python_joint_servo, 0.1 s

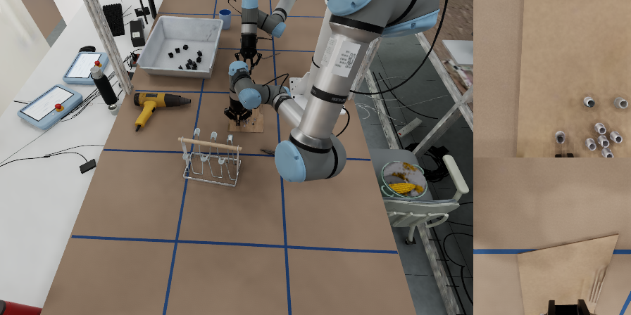R joints 27 -63 98 -48 116 175, 357 -30 120, 0 56 -83, -100 1 1, 27. L joints -30 -114 -98 -100 -111 22, 397 223 20, 0 0 -100, -100 1 0, 8. Camera 377 1111 1000, 2 -57 -82, -100 -3 0
right.servo_j([0.471, -1.106, 1.705, -0.833, 2.019, 3.053])
right.gripper.move(0.027)
left.servo_j([-0.531, -1.988, -1.713, -1.754, -1.935, 0.390])
left.gripper.move(0.008)

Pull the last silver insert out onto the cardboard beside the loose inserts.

right.servo_j([0.471, -1.106, 1.705, -0.832, 2.019, 3.053])
right.gripper.move(0.000)
left.gripper.move(0.002)
